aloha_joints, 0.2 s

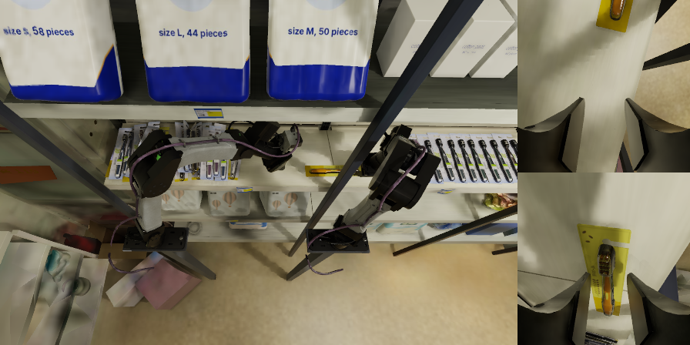R joints -32 94 52 -37 -8 58, 270 -418 33, 22 2 -97, -97 0 -22, 38. L joints -54 111 78 -11 16 14, 260 -117 99, 18 -72 -67, -97 -25 2, 42. Camera -197 -26 898, 46 -1 -89, 1 -100 2
[-0.945, 1.935, 1.353, -0.194, 0.286, 0.243, 0.49, -0.564, 1.646, 0.905, -0.644, -0.131, 1.019, 0.43]

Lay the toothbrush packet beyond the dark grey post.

[-0.911, 1.825, 1.203, -0.114, 0.186, 0.162, 0.49, -0.559, 1.661, 0.903, -0.620, -0.138, 1.012, 0.44]
